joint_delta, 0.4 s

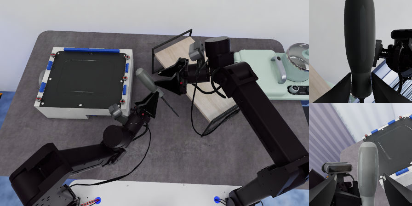R joints 21 96 97 -38 -60 -8, 342 -18 343, 5 95 -30, 88 -19 -44, 59. L joints -46 95 35 83 -7 -51, 321 -3 282, 73 -58 37, -60 -28 75, 25. Camera -6 6 861, 45 -1 -89, 0 -100 1

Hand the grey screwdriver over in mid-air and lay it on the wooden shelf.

R526519471598519559499 L500500500500500501475
